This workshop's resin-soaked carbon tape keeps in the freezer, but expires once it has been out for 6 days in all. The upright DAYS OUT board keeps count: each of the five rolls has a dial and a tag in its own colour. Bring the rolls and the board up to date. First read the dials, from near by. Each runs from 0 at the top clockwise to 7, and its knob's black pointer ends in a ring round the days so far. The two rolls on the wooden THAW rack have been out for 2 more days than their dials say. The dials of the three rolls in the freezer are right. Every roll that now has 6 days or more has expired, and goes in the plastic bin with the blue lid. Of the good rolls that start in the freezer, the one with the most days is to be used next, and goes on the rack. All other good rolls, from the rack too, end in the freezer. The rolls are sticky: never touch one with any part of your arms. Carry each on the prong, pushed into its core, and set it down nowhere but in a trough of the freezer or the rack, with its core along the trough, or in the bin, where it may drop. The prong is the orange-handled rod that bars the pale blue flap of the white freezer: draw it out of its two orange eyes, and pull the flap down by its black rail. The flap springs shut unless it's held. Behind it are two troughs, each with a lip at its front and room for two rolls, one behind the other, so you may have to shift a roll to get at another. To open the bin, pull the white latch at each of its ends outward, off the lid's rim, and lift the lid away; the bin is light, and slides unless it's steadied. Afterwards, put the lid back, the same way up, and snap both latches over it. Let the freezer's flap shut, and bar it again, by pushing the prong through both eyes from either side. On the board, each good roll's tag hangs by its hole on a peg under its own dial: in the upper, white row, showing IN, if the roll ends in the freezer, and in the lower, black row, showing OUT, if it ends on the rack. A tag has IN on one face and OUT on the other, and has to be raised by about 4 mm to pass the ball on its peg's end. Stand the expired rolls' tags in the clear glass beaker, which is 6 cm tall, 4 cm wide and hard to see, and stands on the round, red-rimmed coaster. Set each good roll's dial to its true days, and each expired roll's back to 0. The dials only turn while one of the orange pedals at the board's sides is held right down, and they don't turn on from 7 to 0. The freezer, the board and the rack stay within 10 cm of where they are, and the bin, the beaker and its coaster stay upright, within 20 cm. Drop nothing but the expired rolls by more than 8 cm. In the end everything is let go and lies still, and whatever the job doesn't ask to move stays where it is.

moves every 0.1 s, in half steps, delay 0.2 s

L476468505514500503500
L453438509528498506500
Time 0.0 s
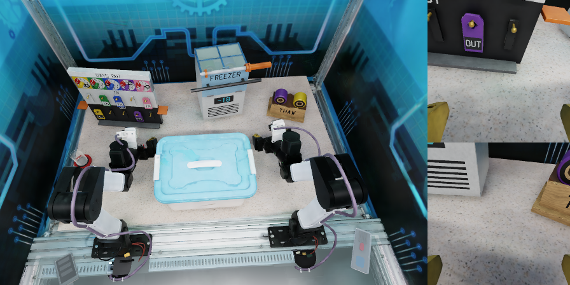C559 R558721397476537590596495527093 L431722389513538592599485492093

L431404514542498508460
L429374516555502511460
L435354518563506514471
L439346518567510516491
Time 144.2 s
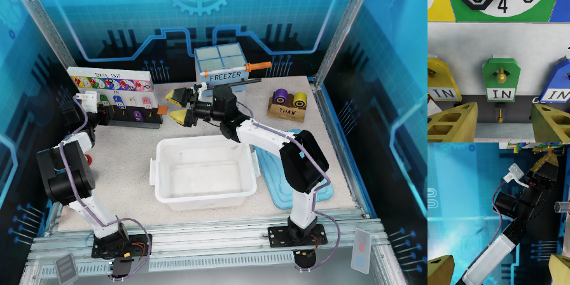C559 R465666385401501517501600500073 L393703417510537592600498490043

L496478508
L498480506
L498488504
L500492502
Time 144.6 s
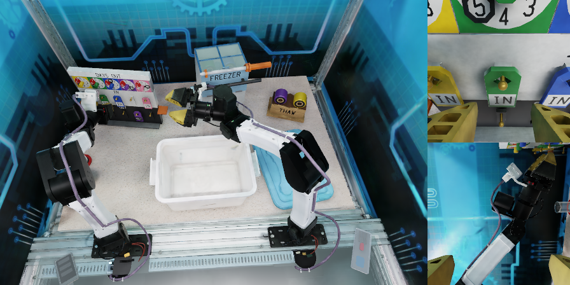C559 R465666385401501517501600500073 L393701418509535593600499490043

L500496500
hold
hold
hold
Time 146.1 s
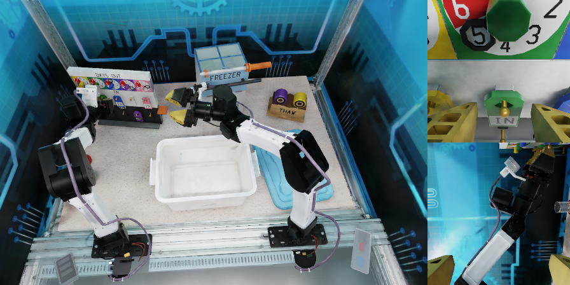C559 R465666385401501517501600500073 L393700422509534594600499491043

L498508502
L500508502
L500510502
L500510500
L500508500500500498481
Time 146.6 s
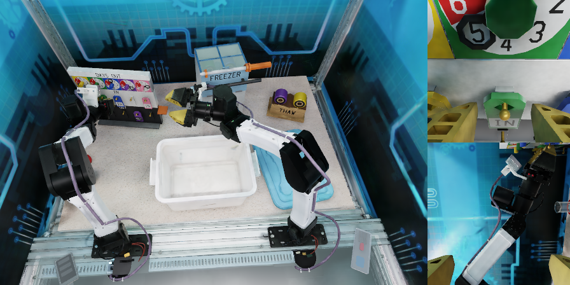C559 R465666385401501517501600500073 L393701423509535593600499491043

L500504500500500500481
L500502500500500500489
L500502498500500500495
L500502498500500500495
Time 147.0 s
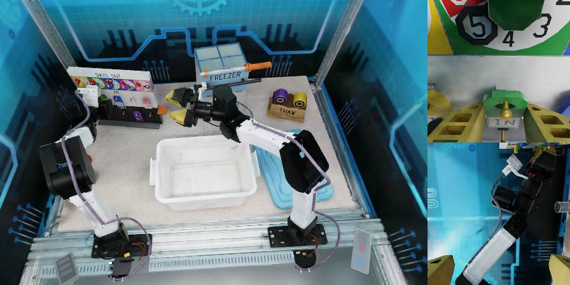C559 R465666385401501517501600500073 L393701423509535593600499491029

L500502498500500500495
L500502498500500500505
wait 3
L500504498
L500504498
L500504498
L500504498
L500504498
L500504498
L500504498
hold
hold
L500500498
L500494498498500498500
L500494498
L500494498
L500494498
L500494498
L500494496
L498494492
L499494490
L501496488
L503496482
L503494476
L503494476
L503496476
L504496474
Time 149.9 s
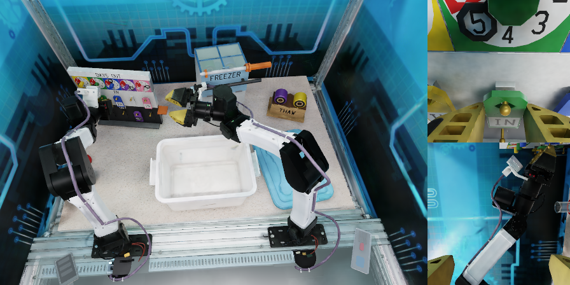C559 R465666385401501517501600500073 L393701422508535593600498492029

L504498474
L503500478
L505500484
L505498486
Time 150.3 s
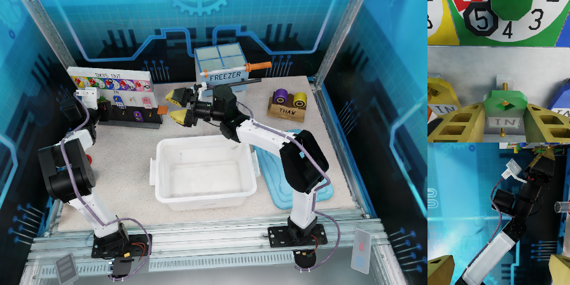C559 R465666385401501517501600500073 L393701420507535594600498493029

L505498486
L505498486
L505498490
L504492494
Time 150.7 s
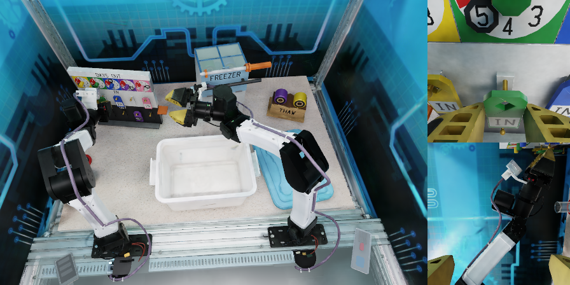C559 R465666385401501517501600500073 L393702419507536593600498493029

L502488498
L502490498
L500494500
hold
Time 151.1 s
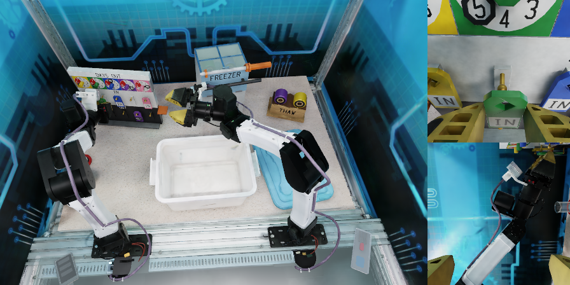C559 R465666385401501517501600500073 L394701418509535593600497492029

hold
hold
L499496480
L498492458500500498500
L513484453499500486500
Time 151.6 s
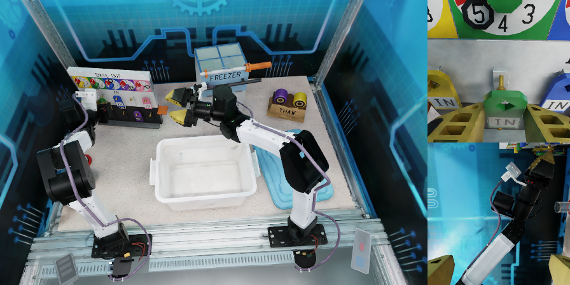C559 R465666385401501517501600500073 L394701418509535593600497491029

L526474461497502476500
L546472475494504464500
L555480477491504455500
L563484478489504449500
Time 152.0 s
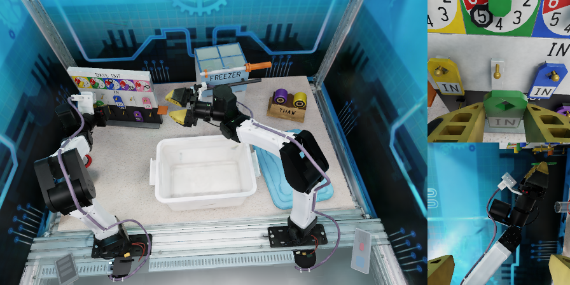C559 R465666385401501517501600500073 L395695411511534593599491491029

L568486476487504445500
L576482476485506441500
L578478474486506439500
L578476474486506437500
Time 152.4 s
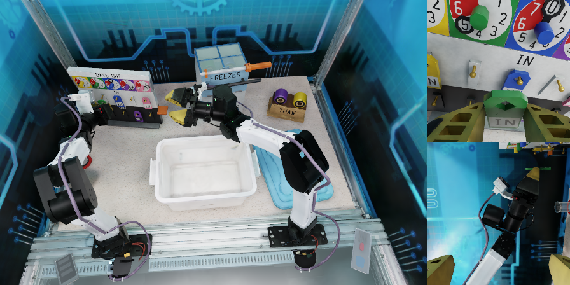C559 R465666385401501517501600500073 L403691407520533592595469491029

L578478472486506437500
L578478474484506437500
L576476474484506437500
L576474474486506439500
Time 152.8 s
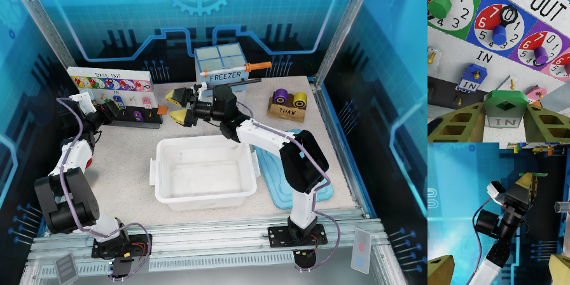C559 R465666385401501517501600500073 L413685403531529590582444490029

L574474474486504439500
L574472476486504439500
L571464478488504439500
L567458480492504439500
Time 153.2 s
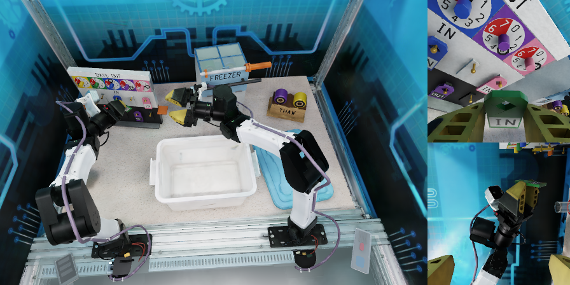C559 R465666385401501517501600500073 L424681398541525588563423493029

L567452482493504442500
L567450482495504442500
L567446482497504442500
L563446482497502442500
